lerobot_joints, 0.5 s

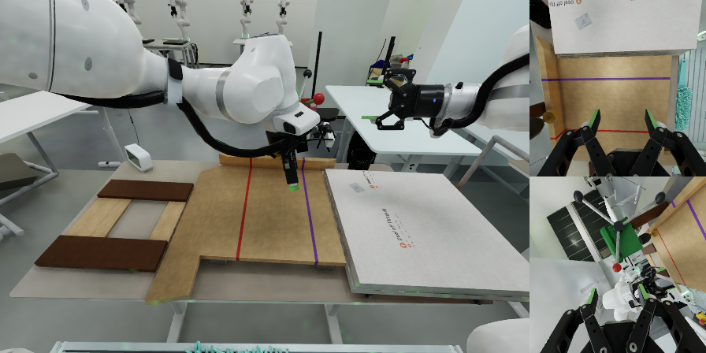R joints 3 -23 -12 -138 86 106 -1, 505 -258 381, 36 92 -14, -39 2 -92, 82. L joints -42 7 -6 -107 -11 125 53, 404 -83 193, -1 -26 -97, -100 4 0, 82. Camera -72 8 576, 79 -3 -62, -1 -100 3
{"right_j1.pos": 2.8, "right_j2.pos": -23.1, "right_j3.pos": -11.8, "right_j4.pos": -138.2, "right_j5.pos": 86.2, "right_j6.pos": 106.1, "right_j7.pos": -1.4, "right_grip.pos": 100, "left_j1.pos": -42.5, "left_j2.pos": 6.9, "left_j3.pos": -5.5, "left_j4.pos": -107.4, "left_j5.pos": -10.8, "left_j6.pos": 124.8, "left_j7.pos": 52.5, "left_grip.pos": 100}

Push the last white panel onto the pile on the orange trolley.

{"right_j1.pos": 2.8, "right_j2.pos": -23.1, "right_j3.pos": -11.8, "right_j4.pos": -138.2, "right_j5.pos": 86.2, "right_j6.pos": 106.1, "right_j7.pos": -1.4, "right_grip.pos": 100, "left_j1.pos": -42.2, "left_j2.pos": 6.2, "left_j3.pos": -5.4, "left_j4.pos": -108.0, "left_j5.pos": -10.9, "left_j6.pos": 124.3, "left_j7.pos": 53.0, "left_grip.pos": 100}
